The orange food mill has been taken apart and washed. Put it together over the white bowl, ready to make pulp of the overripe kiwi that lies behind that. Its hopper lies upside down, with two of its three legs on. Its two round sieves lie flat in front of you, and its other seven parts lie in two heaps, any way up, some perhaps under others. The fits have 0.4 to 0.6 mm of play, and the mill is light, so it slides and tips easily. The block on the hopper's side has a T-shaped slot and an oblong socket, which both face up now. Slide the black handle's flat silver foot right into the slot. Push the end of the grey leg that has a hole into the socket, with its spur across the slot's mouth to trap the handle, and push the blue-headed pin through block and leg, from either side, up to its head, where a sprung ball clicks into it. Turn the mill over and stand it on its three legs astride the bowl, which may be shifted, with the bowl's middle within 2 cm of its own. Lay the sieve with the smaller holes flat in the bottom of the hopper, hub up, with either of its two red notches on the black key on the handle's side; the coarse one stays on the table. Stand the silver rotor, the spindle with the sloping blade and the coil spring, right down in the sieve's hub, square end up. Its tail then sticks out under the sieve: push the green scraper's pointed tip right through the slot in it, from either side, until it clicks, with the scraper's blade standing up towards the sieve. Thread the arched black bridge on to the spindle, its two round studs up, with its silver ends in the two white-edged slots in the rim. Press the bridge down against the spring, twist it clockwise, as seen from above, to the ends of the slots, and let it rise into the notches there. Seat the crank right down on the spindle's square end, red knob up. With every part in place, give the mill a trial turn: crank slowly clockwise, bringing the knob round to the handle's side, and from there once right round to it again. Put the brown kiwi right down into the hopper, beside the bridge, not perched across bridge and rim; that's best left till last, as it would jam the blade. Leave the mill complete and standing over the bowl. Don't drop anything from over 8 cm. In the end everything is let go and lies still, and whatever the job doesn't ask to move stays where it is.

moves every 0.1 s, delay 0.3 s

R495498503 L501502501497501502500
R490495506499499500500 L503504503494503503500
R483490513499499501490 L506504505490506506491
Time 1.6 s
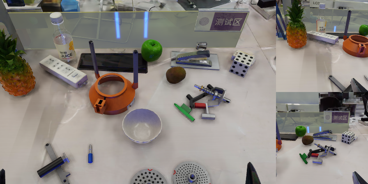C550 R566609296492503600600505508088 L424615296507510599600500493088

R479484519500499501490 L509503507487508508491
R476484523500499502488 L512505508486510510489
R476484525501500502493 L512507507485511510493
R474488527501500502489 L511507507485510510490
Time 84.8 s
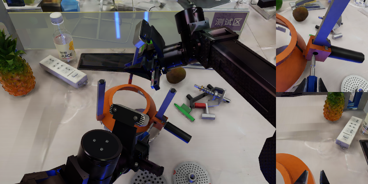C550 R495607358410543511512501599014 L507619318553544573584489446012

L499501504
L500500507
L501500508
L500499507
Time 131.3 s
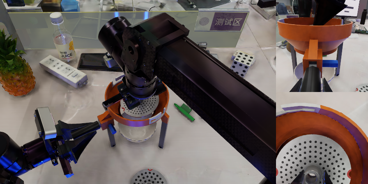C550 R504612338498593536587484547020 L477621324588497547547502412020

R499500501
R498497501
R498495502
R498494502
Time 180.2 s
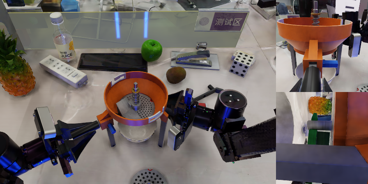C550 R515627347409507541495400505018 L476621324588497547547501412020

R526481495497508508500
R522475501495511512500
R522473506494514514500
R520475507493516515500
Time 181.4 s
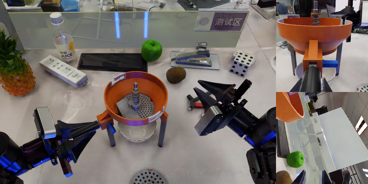C550 R540608346435487575536408515018 L476621324588497547547501412020

R515493509492516516500
R515495509491516515500
R515496509491516515500
R515498509492516515500
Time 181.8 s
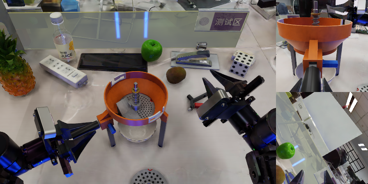C550 R546602349454483587555418513022 L476621324588497547547501412020

R514499509492516515500
R513499509492516515500
R512500509492516515500
R511503509492516515500
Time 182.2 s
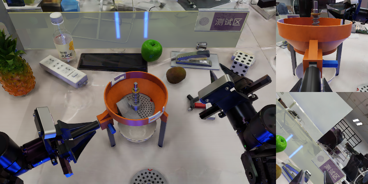C550 R551600352476485596571430507022 L476621324588497547547501412020

R511504509493516515500
R511505508493517515505
R510506508493517515505
R509508508492516515500
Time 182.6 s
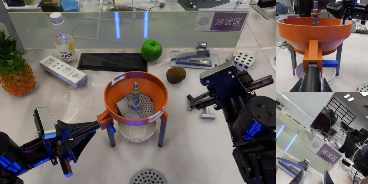C550 R555600355497491600583444497022 L476621324588497547547501412020

R509509508492516515500
R507513508492516515500
R506516508492516515500
R506519508492516515500
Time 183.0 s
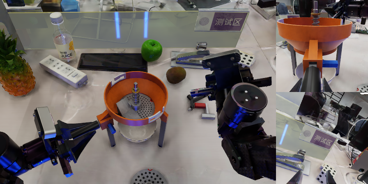C550 R558600358519500598590460483027 L476621324588497547547501412020

R506518508492516515500
R505520508492516515500
R504521507492516515500
R503524507492516514500
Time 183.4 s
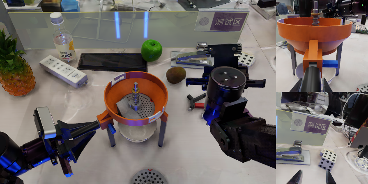C550 R560604362537514592591475467027 L476621324588497547547501412020

R503524506492516514500
R504526506492516514500
R505526505492517514500
R504528505491517514500
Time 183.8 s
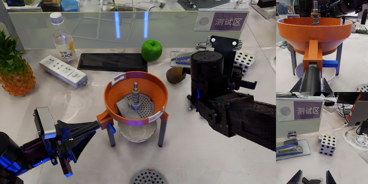C550 R561610365550529582587488452027 L476621324588497547547501412020

R504528504491518514500
R504530504491518514500
R502532503491517514500
R501533502492515513500
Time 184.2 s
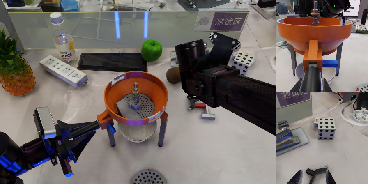C550 R561618369557546568577499436027 L476621324588497547547501412020

R500530501493513511500
R500524500494511508500
R500519499495508506500
R500516499495506504500
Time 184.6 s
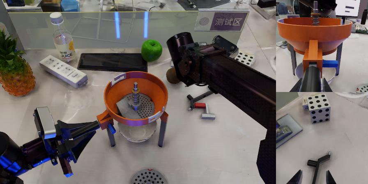C550 R561628372560561552562505422027 L476621324588497547547501412020

R500514500496505503500
R501513499496504502500
R501512498496504502500
R501510498497504502500
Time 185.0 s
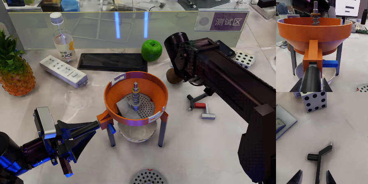C550 R560634373558568544554507416027 L476621324588497547547501412020

R501510498497503501500
R501510498497503501500
R502507498497502500500
R503505497497501499500
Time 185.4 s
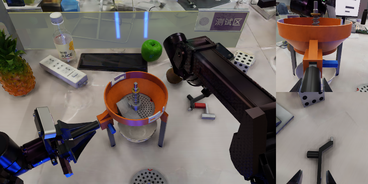C550 R559637374557572540550508414027 L476621324588497547547501412020

R503503497
R502503497
R502503497
R502503497
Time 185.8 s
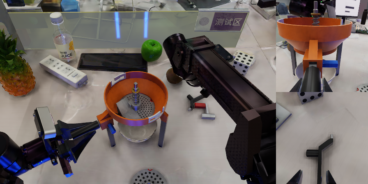C550 R559638374557573538548508413027 L476621324588497547547501412020

R502502498
R501502499
hold
hold
hold
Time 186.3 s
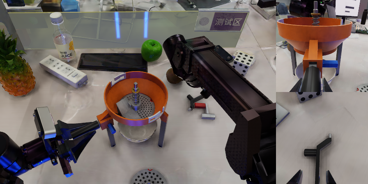C550 R560639374557573536548506412027 L476621324588497547547501412020

hold
hold
hold
hold
R501506501500500502500
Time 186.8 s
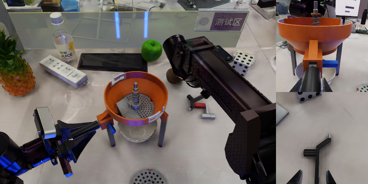C550 R560639374558573536548506412027 L476621324588497547547501412020

R502511502499500504500
R503520504499499507505
R503525506499499509505
R502524506499499507500
R501518506500498505500
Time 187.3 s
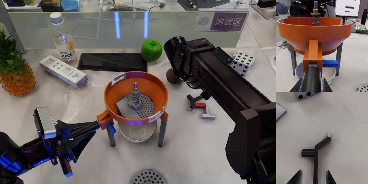C550 R561642374557574536547506412028 L476621324588497547547501412020

R499517503499498503500
R499514503
R499507503
R498505501
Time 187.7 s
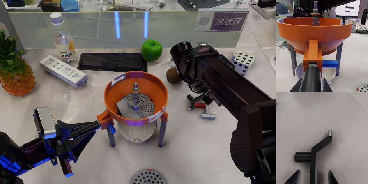C550 R563650375552578535547508412031 L476621324588497547547501412020

R498503500500499501468
R498502500500499501468
R498501501500499501482
R496501501500499503494
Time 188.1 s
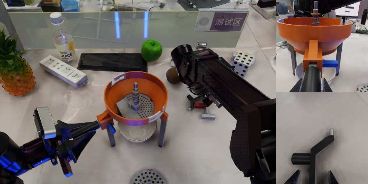C550 R563652376552578535547508412024 L476621324588497547547501412020

R496501501500499503494
R496501501500499502494
R497501500
R497501500
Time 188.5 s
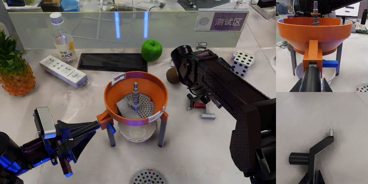C550 R563652376552578535547508412006 L476621324588497547547501412020

R497499500
R498497500
R499486495499501501494
R500477491499503499494
R506474479499509497494
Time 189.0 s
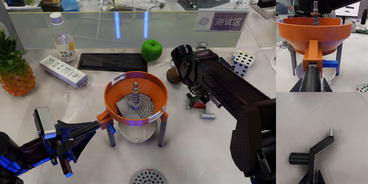C550 R563652376551578536547509412006 L476621324588497547547501412020

R512474469500514496494
R514481473500513495494
R517487472500515494494
R518490467500517494494
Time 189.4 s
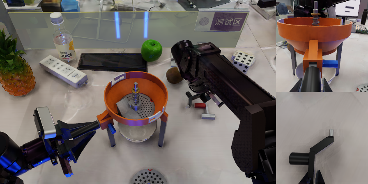C550 R561647371549581531543508410006 L476621324588497547547501412020

R516489469500515494494
R517489470501516494494
R519492466500517494494
R518494469499516493494
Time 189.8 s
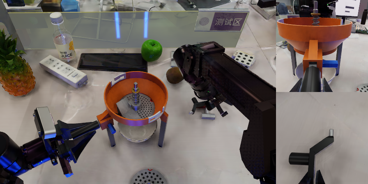C550 R565645359554582519527505404006 L476621324588497547547501412020

R518496469500516494494
R519498466500517494494
R517498469500514494494
R516501469499514494494
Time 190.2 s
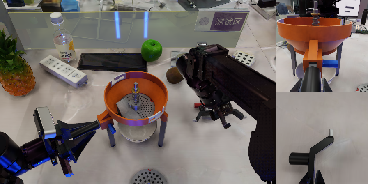C550 R568644348558581507508502400006 L476621324588497547547501412020

R515504467499515495494
R515503470499514495494
R513505478500511495494
R511508483500508495494
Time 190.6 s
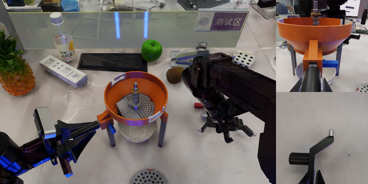C550 R572646336560580494489501401006 L476621324588497547547501412020

R509510490500505496494
R507509497501502496494
R506505500500500496494
R506503499499499496494
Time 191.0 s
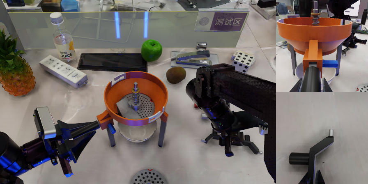C550 R575651327559579484476499403006 L476621324588497547547501412020

R506501499499499496526
R506501499499499496526
R506500499499499496519
R505500498498499496500
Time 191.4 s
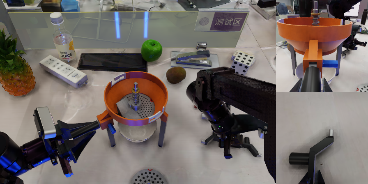C550 R575652327559579485474501403009 L476621324588497547547501412020

R505500498498500496500
R505500498499500497500
R503500499
R501500500
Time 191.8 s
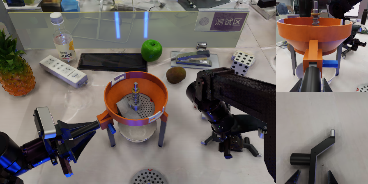C550 R575652328560578485475501403030 L476621324588497547547501412020

R500499500
R496491501
R493483502500499500500
R494479501499495502500
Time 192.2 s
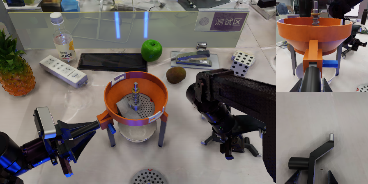C550 R576652327562577484475501403030 L476621324588497547547501412020

R497479500498492504500
R500484501497487508500
R502491502496483510500
R503496503496480511500
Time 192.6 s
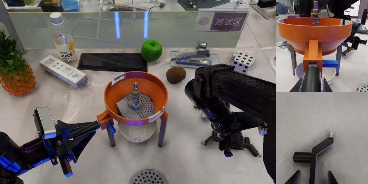C550 R574649328560578486477500403030 L476621324588497547547501412020

R503496504497479512500
R502496504497479512500
R501496504497479512500
R501496504497479511500
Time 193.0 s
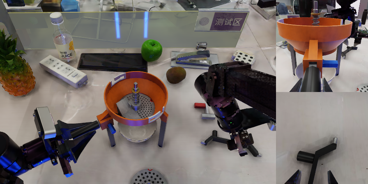C550 R575646327552585492495494400030 L476621324588497547547501412020

R501496504497479511500
R502495504497479512500
R502495503497479512500
R502495503497479512500
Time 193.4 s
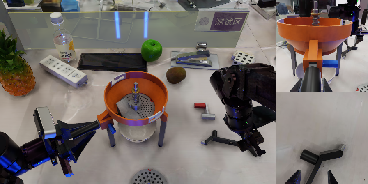C550 R576646328538592499519491402030 L476621324588497547547501412020

R501496503497479511500
R501496502498479511500
R501495502498479512500
R502494503498479512500
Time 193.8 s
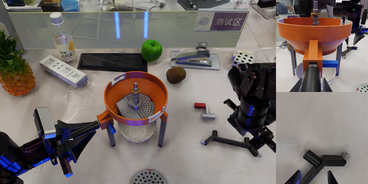C550 R578646328523597501543491410030 L476621324588497547547501412020

R502494503498479512500
R501496502497479512500
R501498500496479512500
R501497500497478512500
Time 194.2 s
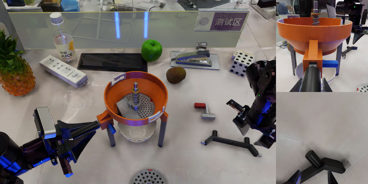C550 R579645328507600501563497422030 L476621324588497547547501412020

R501497500497478512500
R501497500497479512500
R501497499497479513500
R501496499497479513500
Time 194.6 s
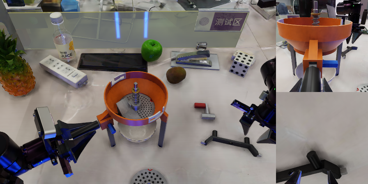C550 R580645329492600497579505439030 L476621324588497547547501412020

R500496499497479513500
R499496498497481512500
R499496498497483511500
R499496498498488507500
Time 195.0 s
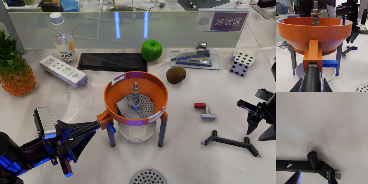C550 R582644329478597489590516459030 L476621324588497547547501412020

R498496498499493504500
R497496499500497502500
R497497500
R497498500
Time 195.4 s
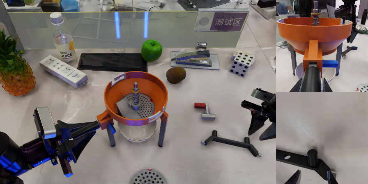C550 R583644329470594481593524473030 L476621324588497547547501412020

R497497501
R498498500
R499498500
hold
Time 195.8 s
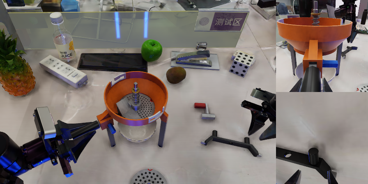C550 R582644329470593481593525474030 L476621324588497547547501412020

hold
R496503500
R492507501
R491512501500501501500
